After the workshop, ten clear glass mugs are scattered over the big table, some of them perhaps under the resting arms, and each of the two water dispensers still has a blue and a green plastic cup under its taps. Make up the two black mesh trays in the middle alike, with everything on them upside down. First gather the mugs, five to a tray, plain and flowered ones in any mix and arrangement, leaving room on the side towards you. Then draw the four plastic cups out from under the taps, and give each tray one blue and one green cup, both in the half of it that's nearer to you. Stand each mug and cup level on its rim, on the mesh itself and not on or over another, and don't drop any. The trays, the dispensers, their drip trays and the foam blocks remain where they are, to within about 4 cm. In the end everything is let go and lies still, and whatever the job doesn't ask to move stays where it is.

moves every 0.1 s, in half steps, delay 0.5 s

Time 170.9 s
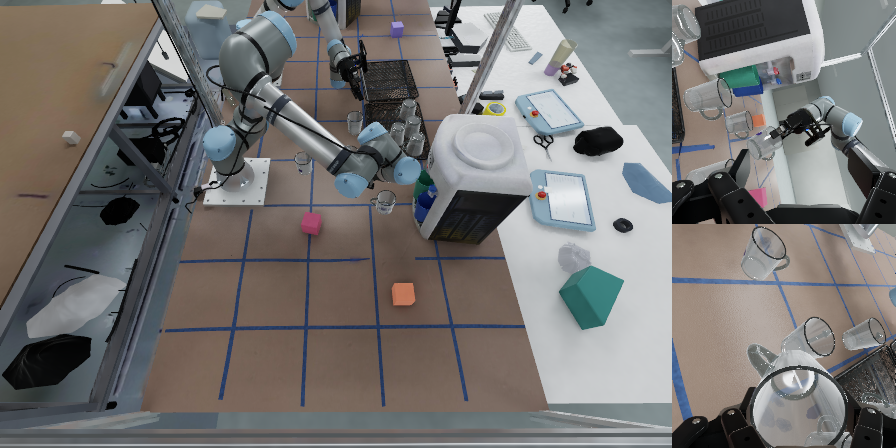C561 R525713433470568567535443574074 L524690505535500406480402493087

R518422678545518559490
R521430660537518557490
R523440638531516553490
R522452616525514545490
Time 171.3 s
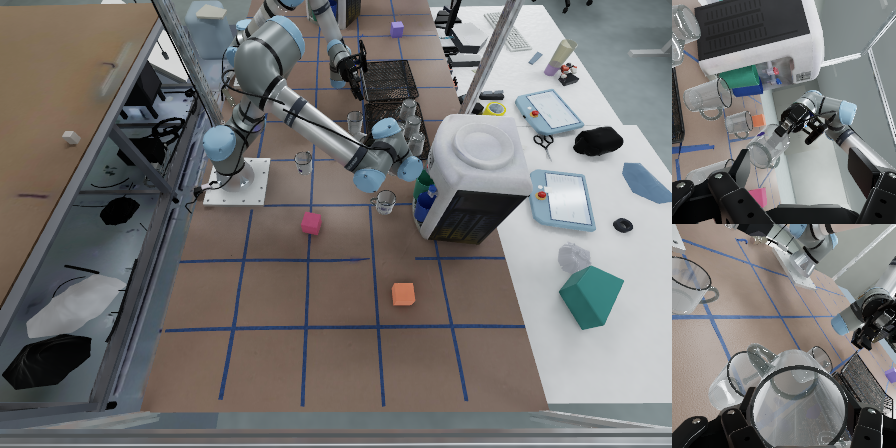C561 R524706458462543582549434557074 L524690505535500406480402493087

R520464592517512538490
R515476566513508528490
R511488542506506518490
R507494524504502512490
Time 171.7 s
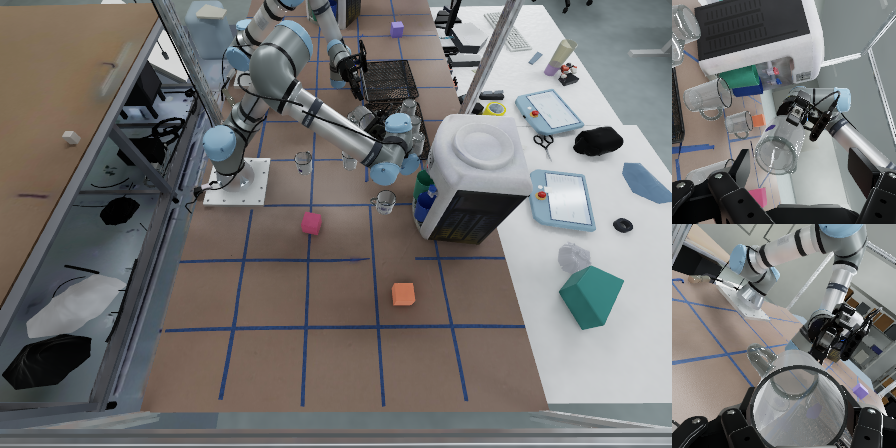C561 R525696479461516591568438540074 L524690505535500406480402493087

R504498514502502506490
R502502508
R502502504
R500502504
